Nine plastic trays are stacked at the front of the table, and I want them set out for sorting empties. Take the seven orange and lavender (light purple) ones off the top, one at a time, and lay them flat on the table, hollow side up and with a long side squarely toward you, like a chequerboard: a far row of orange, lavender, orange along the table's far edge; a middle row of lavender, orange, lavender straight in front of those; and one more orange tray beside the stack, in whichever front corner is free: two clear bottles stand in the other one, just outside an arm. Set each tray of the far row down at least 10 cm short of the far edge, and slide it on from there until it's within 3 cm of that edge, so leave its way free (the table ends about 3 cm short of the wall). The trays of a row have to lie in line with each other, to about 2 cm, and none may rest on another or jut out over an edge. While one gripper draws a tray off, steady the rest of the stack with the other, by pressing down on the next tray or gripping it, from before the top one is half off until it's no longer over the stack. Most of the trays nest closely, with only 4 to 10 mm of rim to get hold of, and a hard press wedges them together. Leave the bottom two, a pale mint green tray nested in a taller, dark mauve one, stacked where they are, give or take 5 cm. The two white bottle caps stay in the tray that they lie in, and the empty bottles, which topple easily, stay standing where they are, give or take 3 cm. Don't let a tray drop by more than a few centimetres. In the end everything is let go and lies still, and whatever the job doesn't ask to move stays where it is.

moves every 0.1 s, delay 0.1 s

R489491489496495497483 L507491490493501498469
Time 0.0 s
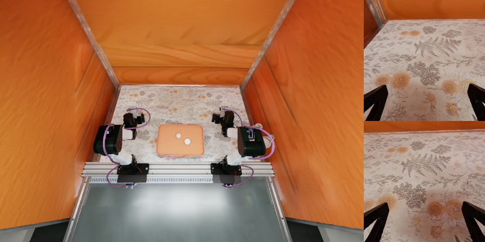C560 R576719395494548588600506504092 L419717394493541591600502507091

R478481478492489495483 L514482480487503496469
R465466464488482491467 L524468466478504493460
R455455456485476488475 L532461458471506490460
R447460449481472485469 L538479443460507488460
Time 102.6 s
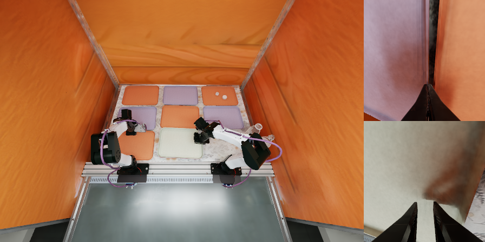C560 R530721340470595507595530498039 L416733364495595531502531405002

R551427518506500489540 L508508510503503495500
R569452515505499484540 L508506508502503495500
R578470516505498481522 L508506508502503495500
R586487513506497480508 L508505507502503495500
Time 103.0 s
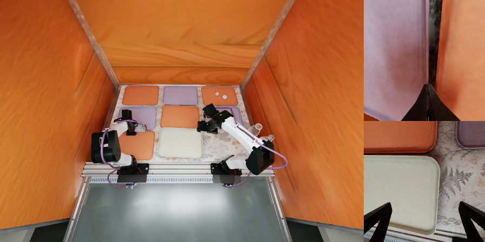C560 R546703352479596519597522494090 L416734364495595531502531405002

R584490512508495481500 L508505507502503495500
R572489508509493484500 L507505506502503495500
R560492504508492486500 L507504505501502495500
R536496498504492490500 L506504503501501496514
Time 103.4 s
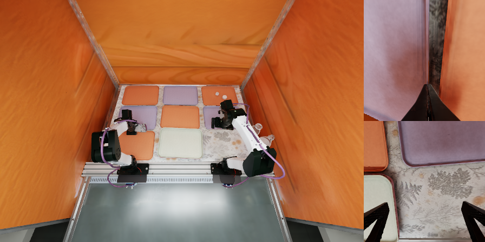C560 R570701357495596527599508492091 L417734366496594533500533406002

R518498496502493493500 L506504501500501496514
R507496498502494496500 L505504500500501496510
R504495498502495498500 L503501501
R503495498502497499500
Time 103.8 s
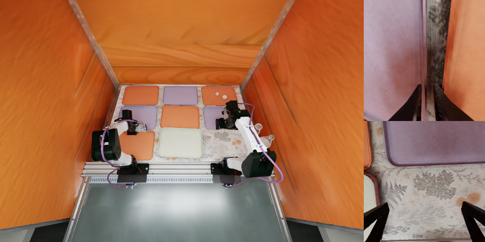C560 R574702356498596527600503497091 L418735366500594533500533406014

R503495499502497499500
R503496499 L499490499
R503497499 L499481498
R502499499 L499473497
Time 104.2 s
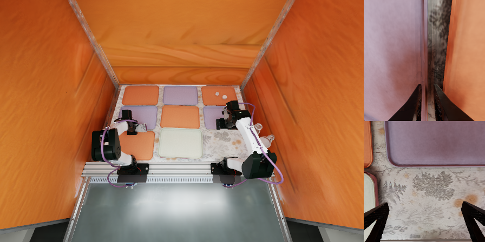C560 R575701356498596528600502499091 L419735366501594533501533406014

L499465498
L499471499
L500481497
L500490495
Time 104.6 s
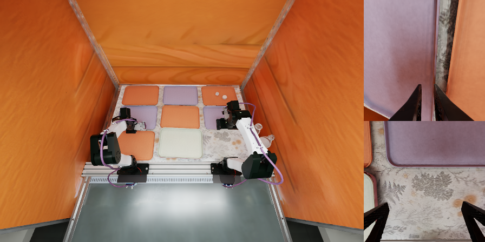C560 R575701356498596528600502500091 L418729366500594535501535406014

L500491496
L499490498
L499489499
L499490501
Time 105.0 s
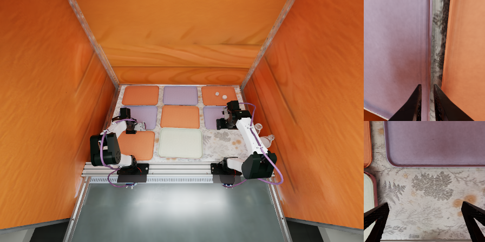C560 R575701356498596528600502500091 L419728365501595533501533405014

L499492502
L499497500
hold
hold
